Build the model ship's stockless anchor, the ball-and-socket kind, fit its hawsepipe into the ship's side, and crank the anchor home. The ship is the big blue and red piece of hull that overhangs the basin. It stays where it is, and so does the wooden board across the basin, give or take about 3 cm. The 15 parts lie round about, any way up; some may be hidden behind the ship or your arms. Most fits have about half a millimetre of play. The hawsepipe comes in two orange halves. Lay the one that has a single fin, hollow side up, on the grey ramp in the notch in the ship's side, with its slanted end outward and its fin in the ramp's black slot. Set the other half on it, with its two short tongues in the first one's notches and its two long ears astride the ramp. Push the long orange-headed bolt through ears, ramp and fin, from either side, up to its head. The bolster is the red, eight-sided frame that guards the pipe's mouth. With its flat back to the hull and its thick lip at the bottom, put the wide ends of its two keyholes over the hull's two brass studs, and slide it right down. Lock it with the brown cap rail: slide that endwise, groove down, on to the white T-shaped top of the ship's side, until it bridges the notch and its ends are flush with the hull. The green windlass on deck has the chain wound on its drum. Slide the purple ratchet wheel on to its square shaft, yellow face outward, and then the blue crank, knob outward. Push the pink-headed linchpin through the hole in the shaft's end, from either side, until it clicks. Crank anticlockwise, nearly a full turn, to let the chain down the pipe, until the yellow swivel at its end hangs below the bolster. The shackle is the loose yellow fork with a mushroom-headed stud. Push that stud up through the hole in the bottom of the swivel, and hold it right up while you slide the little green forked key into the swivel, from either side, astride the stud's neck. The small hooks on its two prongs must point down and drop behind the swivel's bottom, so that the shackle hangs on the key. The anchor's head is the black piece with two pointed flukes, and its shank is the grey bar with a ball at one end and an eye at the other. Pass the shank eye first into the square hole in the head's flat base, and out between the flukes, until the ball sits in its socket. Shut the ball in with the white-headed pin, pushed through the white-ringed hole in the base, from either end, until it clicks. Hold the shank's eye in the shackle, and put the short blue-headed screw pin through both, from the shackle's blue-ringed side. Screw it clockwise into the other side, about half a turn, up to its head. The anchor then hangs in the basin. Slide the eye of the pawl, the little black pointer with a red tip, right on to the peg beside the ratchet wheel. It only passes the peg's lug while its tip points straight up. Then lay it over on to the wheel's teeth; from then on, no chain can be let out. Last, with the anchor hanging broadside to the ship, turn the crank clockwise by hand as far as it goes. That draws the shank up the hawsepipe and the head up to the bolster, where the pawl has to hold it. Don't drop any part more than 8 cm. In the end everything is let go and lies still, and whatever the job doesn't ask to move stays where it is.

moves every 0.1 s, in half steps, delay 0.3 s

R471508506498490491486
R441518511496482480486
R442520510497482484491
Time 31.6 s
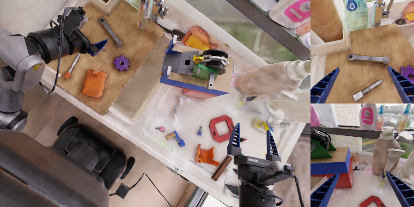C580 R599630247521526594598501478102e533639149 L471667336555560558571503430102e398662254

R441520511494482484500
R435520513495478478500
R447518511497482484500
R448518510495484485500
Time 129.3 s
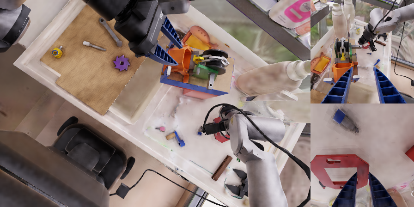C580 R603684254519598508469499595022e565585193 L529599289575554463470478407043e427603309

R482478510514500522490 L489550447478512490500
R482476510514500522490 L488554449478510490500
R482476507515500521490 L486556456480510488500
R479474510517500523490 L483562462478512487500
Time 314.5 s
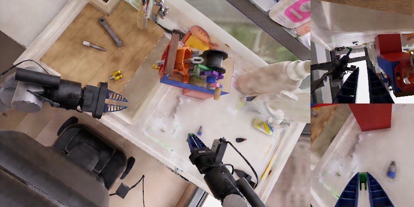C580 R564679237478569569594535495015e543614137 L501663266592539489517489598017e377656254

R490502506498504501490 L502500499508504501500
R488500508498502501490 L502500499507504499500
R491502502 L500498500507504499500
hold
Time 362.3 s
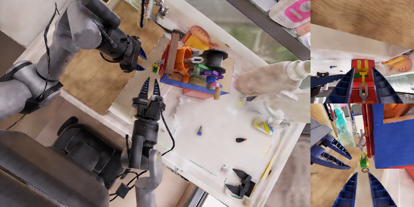C580 R523668292515525596597514481022e517651157 L518668306562578490517499598036e430648280

hold
R515498474500508506536 L488500508505504496492
R531498447502516512536 L473500518506508492492
R535500439500518513523 L465504524506506492495e445504525
R540504442502520514506 L465504524508506494500e437502530
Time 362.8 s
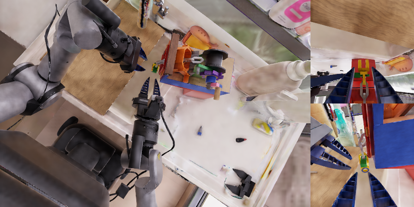C580 R523668292515525596597514481022e517651157 L518668306562578490517499599036e431648279

R547502444504522517500 L463506524509508495500
R547506450503522516500 L467504520508508494500
R547504450504522517500 L470504517509506492500e444502514
R547504447506524519500 L469506513511504491500e437502512
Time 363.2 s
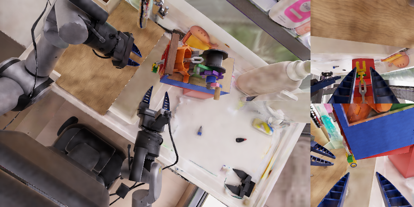C580 R531668280525526593592524469057e509648147 L511668310566574490524492597028e421649283

R544506452503520516500 L469510510509504495500
R544504452504520517500 L472510508509504495500
R548502449506522519500 L472504511512504492500
R542504454506520516500 L472506508510504494500
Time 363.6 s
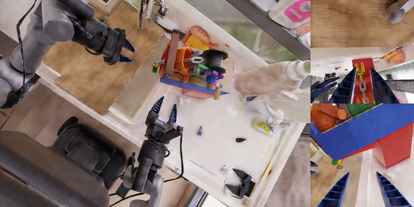C580 R540669270536526589582536456058e501645140 L506668313570571492527484595028e411650285

R545502454506520516500 L474506506510502494500
R548504449507524520500 L474506506512502492500
R543504455506520516500 L477508504510502494500
R543504455506520516500 L479508503512500495500
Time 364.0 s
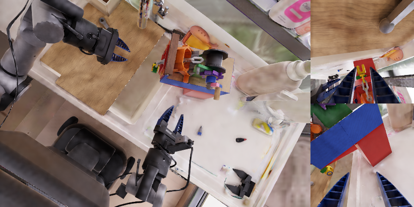C580 R549669260545528585570548447058e495642137 L500669314573568495529475592028e405652282

R549504450507522518500 L477506501515500495500
R545504454505520515500 L479506503512500495500
R545504454505520515500 L480506501510500497500
R549504450506522519500 L480506501513500497500
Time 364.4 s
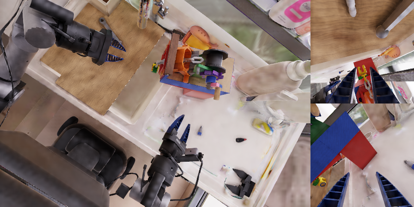C580 R558670251553530579554559441058e491640135 L496670315576565500529466589028e399654278

R545504454506520516500 L483506501513500497500
R543502455506520516500 L483506501513500497500
R549504450506524519500 L483506501514500498500
R545502457505520515500 L486506499513498500500
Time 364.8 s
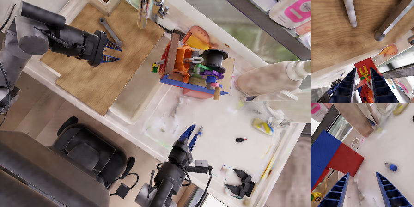C580 R566670242560534573539567437058e489639134 L493671315578563505529458586028e394655274

R543502458506522513500 L486506499514498498500
R549504453507526518500 L486506496514500498500
R542504459505520515500 L489506496510500499500
R542502459505520515500 L493504498513500500500
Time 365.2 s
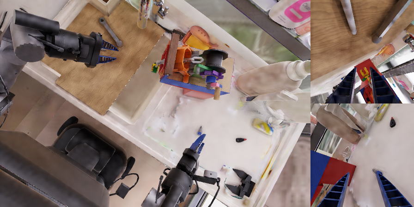C580 R576671232566539564520574435058e489639133 L490672316579561512527448581028e390656269

R548506451507526518500 L493504498517498501500
R538502465505520512500 L495504497511500501500
R538502465505522515500e524504503 L495502497513500502500
R546504455508528519500e532506504 L493504501517498504500
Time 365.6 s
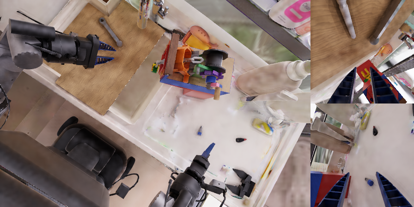C580 R585672223571545554500577437058e490640134 L487673316579559519527440575028e387657264

R534500469503518510500 L496502495510500502500
R529502470506520513500 L500502497511500504500
R537504460510526521500 L500500503516500507500
R548502454508530522500 L503500503516500510500
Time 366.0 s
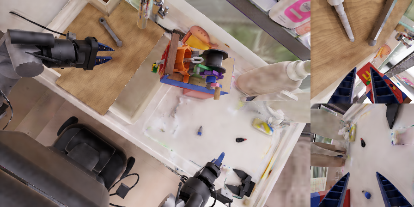C580 R593673215574551544481579442058e494642136 L486673316577558525528433569028e385657261

R548502454508532522500 L504500505516500510500
R543500461511532522500 L508498506515500511500
R540502461509530523500 L508498506514500514500
R539502462509530523500 L511496509513500515500
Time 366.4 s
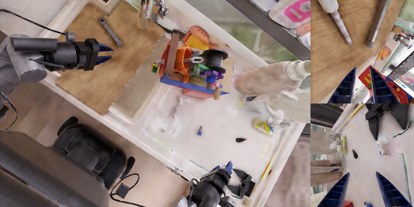C580 R600674207573560533458577452058e500644138 L485674317573560532532428562028e385658260

R540500463508532522500 L512498511510502515500
R535500467509530523500 L511498517509502516500
R534500469511530522500 L508500519507502518500
R535502467511532522500 L508500522504504520500
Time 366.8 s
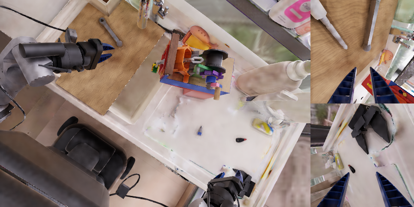C580 R607675198568570521436571469058e510645143 L486674319567564538539426555028e389658264

R532504470509530523500 L507504523501504520500
R531502471509530523500 L505502525500504518500
R531502471509530523500 L504506523497504518500
R529502473509530523500e560468512 L501508526494506518500
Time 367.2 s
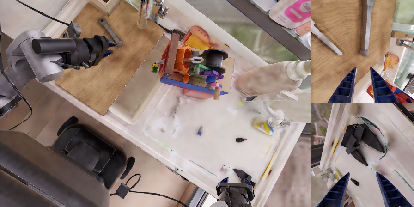C580 R614676191559580512420560490058e522644147 L487675323558571540550431552028e395656272

R529502473511532525500e559462508 L496510527491506518500
R528504471508532525500 L492510528490506516500
R528504474509532523500 L492508528490506516500e510464549
R515502487506518513500 L496504520495502510500e500472537
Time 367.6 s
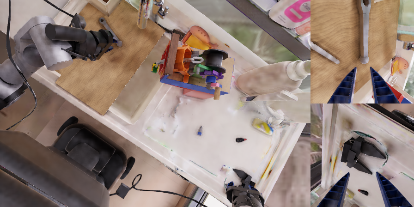C580 R619677186548588507412547510058e532641151 L488676327550579536559438552028e401653280

R514500488505516512500e529466494 L499500508
R514504486506518516500e533458493
R517504477502518514500
R508504491502512509500
